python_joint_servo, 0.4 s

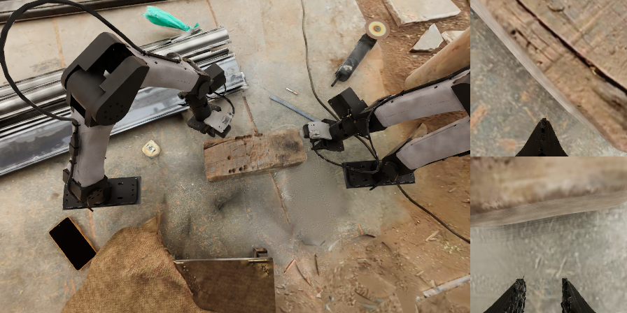R joints 34 93 17 -4 -21 -51, 123 -257 65, -7 38 -92, 100 -4 -9, 27. L joints -49 130 77 -43 26 79, 180 93 72, -41 -21 -89, -76 62 20, 0. Camera -88 65 828, 24 -6 -97, -8 -100 4
right.servo_j([0.591, 1.616, 0.291, -0.075, -0.373, -0.898])
right.gripper.move(0.027)
left.servo_j([-0.848, 2.274, 1.342, -0.757, 0.455, 1.376])
left.gripper.move(0.000)

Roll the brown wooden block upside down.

right.servo_j([0.609, 1.573, 0.292, -0.069, -0.400, -0.883])
right.gripper.move(0.028)
left.servo_j([-0.848, 2.278, 1.343, -0.758, 0.462, 1.383])
